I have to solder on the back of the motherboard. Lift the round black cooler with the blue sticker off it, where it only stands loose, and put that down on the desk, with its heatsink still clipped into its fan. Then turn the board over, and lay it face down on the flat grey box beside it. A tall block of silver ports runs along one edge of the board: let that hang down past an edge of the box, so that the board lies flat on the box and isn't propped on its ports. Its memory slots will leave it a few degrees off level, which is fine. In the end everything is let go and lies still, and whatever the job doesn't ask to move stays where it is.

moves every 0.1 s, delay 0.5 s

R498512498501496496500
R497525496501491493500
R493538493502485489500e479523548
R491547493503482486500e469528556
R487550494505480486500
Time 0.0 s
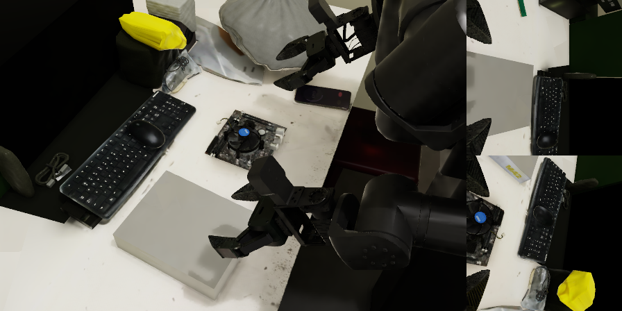C550 R523690472419558508511502599095e652618457 L492691369426557535542498591095e616620321

R486551493504480486500
R487546493503482487500
R487540496503484489500
R489530497503488491500
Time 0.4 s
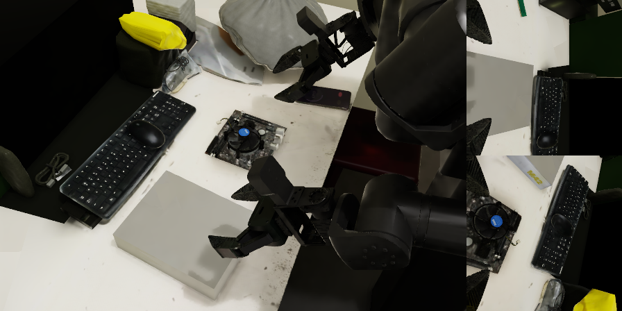C550 R522708469431573494490500600095e643626470 L492691369426557535542498591095e616620321

R491523499503490493500
R493511499501495497500
R497504502
hold
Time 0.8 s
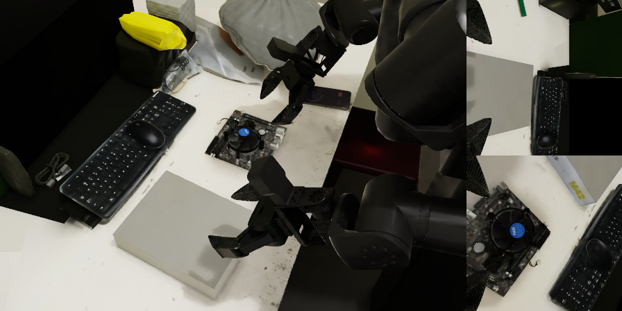C550 R520725465447583483469500595095e630634482 L492691369426557535542498591095e616620321

hold
hold
R495505497500499500500
R489511495
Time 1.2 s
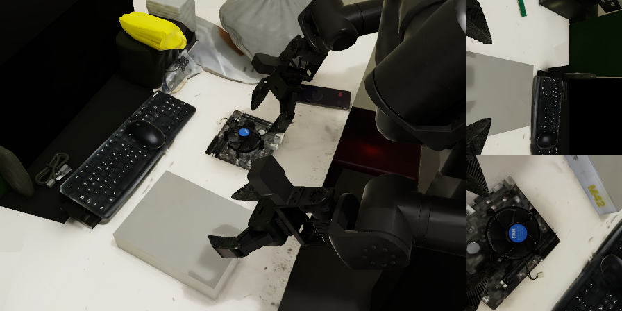C550 R517731465454587481462500592095e620638487 L492691369426557535542498591095e616620321

R484515492
R481516491
R481515491
R482514492
R486511494
R488509495
